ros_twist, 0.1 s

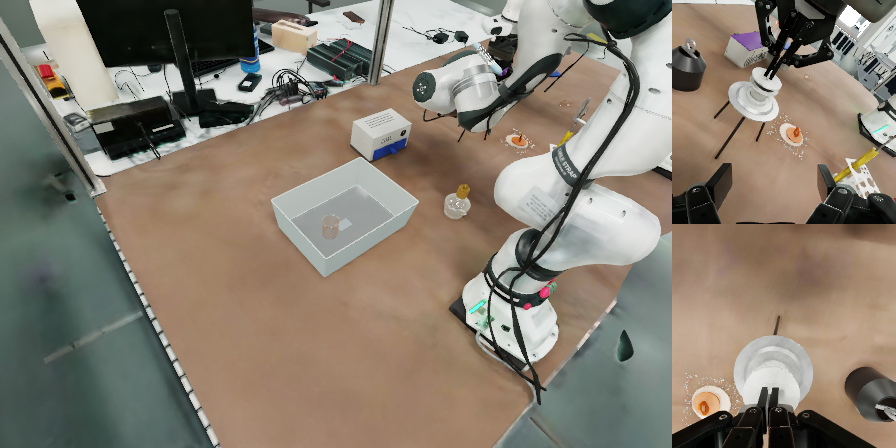R 489 -29 204, 1 -1 -100, 99 11 1, 4. L 418 140 208, 0 -89 -45, -81 -27 52, 78. Camera -57 1133 788, 48 -45 -76, -62 -78 7

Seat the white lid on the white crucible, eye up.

right_twist: {linear: {x: 0.000, y: 0.000, z: 0.000}, angular: {x: 0.00, y: 0.00, z: 0.00}}
right_gripper: {position: 0.000}
left_twist: {linear: {x: 0.000, y: 0.000, z: 0.000}, angular: {x: 0.00, y: 0.00, z: 0.00}}
left_gripper: {position: 0.078}
